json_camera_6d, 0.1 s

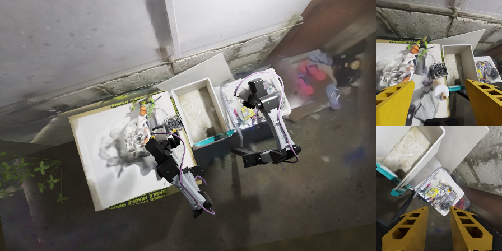R 317 -151 1144, -9 -22 97, 39 -90 -17, 33. L -115 41 1061, -5 -61 79, 95 -26 -14, 87. Camera 1367, 0 -5 -100
{"right": {"position": [0.317, -0.151, 1.144], "rotation": [-0.915, -0.368, -0.167, 0.394, -0.904, -0.168], "gripper": 0.033}, "left": {"position": [-0.115, 0.041, 1.061], "rotation": [-0.293, -0.747, -0.597, 0.954, -0.265, -0.138], "gripper": 0.087}}

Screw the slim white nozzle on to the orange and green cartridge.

{"right": {"position": [0.260, -0.166, 1.174], "rotation": [-0.998, 0.051, -0.042, -0.040, -0.971, -0.235], "gripper": 0.032}, "left": {"position": [-0.109, 0.041, 1.044], "rotation": [-0.242, -0.592, -0.768, 0.970, -0.156, -0.186], "gripper": 0.086}}
